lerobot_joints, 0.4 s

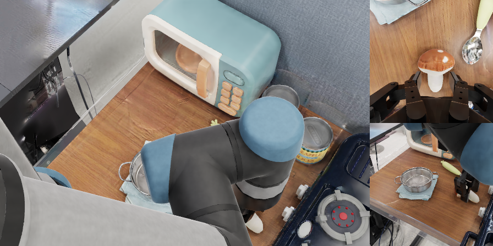R joints -218 -92 147 -146 -90 -117, 329 -89 28, 0 -1 -100, 98 -20 0, 46. Camera 19 -185 847, 41 30 -86, 59 -81 0
{"j1.pos": -218.2, "j2.pos": -91.5, "j3.pos": 146.8, "j4.pos": -145.7, "j5.pos": -90.1, "j6.pos": -116.5, "grip.pos": 54}

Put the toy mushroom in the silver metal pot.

{"j1.pos": -218.3, "j2.pos": -91.2, "j3.pos": 146.8, "j4.pos": -145.8, "j5.pos": -90.2, "j6.pos": -116.6, "grip.pos": 54}
